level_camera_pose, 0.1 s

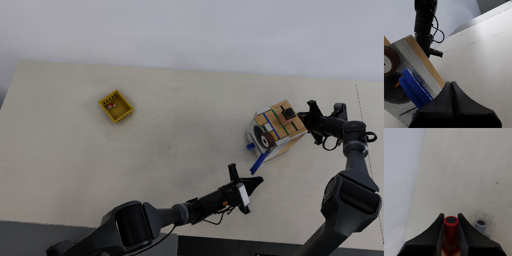R 396 885 414, -32 71 63, 33 71 -63, 17. L 214 859 182, 90 12 42, 31 50 -81, 0. Camera 966, 0 92 39, 100 0 0
R599721353468571563533571437017 L553715296590512542531550419000

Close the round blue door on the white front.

R598721354467571563533571438000 L553715295590512542531550419000
